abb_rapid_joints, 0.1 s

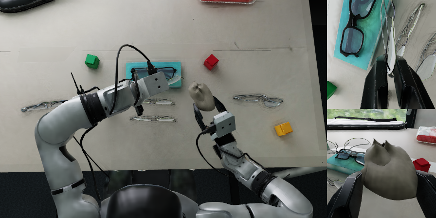R joints -10 -83 50 -28 59 -30 -20, 288 -140 116, 88 45 -13, 45 -89 -1, 51. L joints -103 41 -83 4 -82 67 -7, 320 29 102, 30 -22 -93, -90 -40 -20, 7. Camera 128 -21 861, 18 -1 -98, 3 -100 1
T_ROB_R: MoveAbsJ [-10.5,-82.6,50.5,-28.2,59.0,-30.1,-20.1], vmax, fine, tool0;
T_ROB_R: g_MoveTo 50.9;
T_ROB_L: MoveAbsJ [-103.0,40.6,-83.1,4.1,-81.8,67.0,-7.0], vmax, fine, tool0;
T_ROB_L: g_MoveTo 6.9;

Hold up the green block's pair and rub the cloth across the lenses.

T_ROB_R: MoveAbsJ [-13.2,-78.5,51.7,-31.5,55.6,-23.5,-25.3], vmax, fine, tool0;
T_ROB_R: g_MoveTo 35.8;
T_ROB_L: MoveAbsJ [-103.5,40.7,-82.7,4.6,-81.7,66.9,-7.0], vmax, fine, tool0;
T_ROB_L: g_MoveTo 0.0;
